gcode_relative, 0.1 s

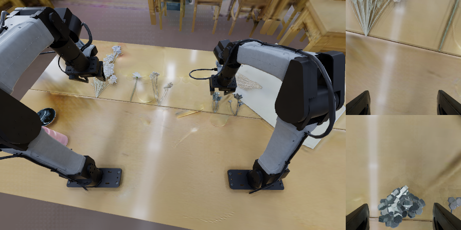R 375 -206 70, 5 -1 -100, -3 -100 1, 61. L 351 321 188, 16 2 -99, 10 -100 0, 65. Camera -32 2 617, 46 1 -89, 1 -100 -1

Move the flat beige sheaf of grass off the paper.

T1 G91 G1 X5.3 Y-10.2 Z3.8 A0.3 B0.2 C3.6 S68.6
T2 G91 G1 X0.0 Y0.0 Z0.0 A0.0 B0.0 C0.0 S65.8
